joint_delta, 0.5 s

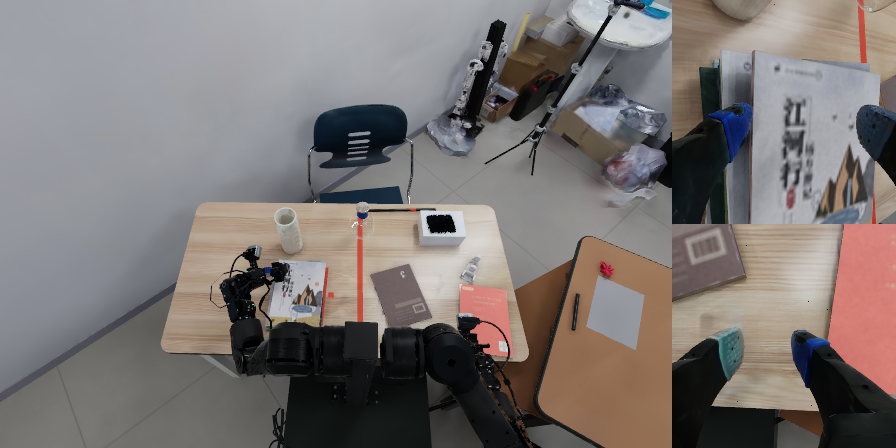R joints -54 35 14 101 41 9 -12, 150 -280 72, 64 9 -76, 2 -100 -10, 30. L joints -8 -33 -15 69 -66 -28 64, 331 264 131, 60 -49 -63, -9 -83 56, 69. Camera -174 41 1218, 53 3 -85, 3 -100 -2

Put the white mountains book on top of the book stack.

R499501505501500503506499 L543422415611386571623517
